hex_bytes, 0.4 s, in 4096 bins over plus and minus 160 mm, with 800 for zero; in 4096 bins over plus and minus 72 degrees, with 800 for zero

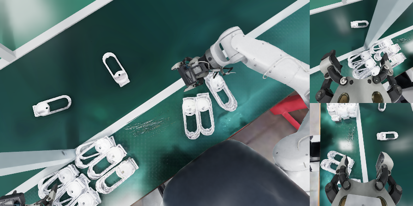R 92 985 244, -70 64 -33, -47 -6 88, 87. L -402 953 -143, -14 59 79, 98 -3 20, 121. Camera 1196, 0 99 16, 100 0 0

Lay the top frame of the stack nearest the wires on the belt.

9545A1B879928245D581C800800800800800800000
